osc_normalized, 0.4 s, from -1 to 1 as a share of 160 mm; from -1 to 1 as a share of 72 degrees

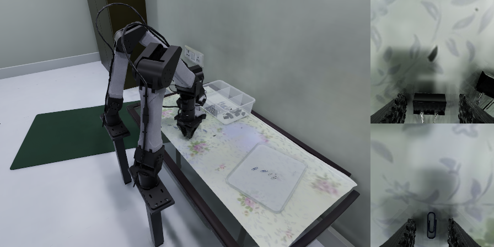R 252 -43 13, 0 -1 -100, 34 -94 1, 29. L 352 100 14, 14 -21 -97, -81 -59 1, 45. Camera -153 -679 631, 42 69 -59, 85 -52 0

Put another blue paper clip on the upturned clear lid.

[-0.014, -0.004, 0.009, -0.002, 0.012, 0.005, 1.00, -0.004, 0.010, 0.010, 0.004, 0.004, 0.001, 1.00]
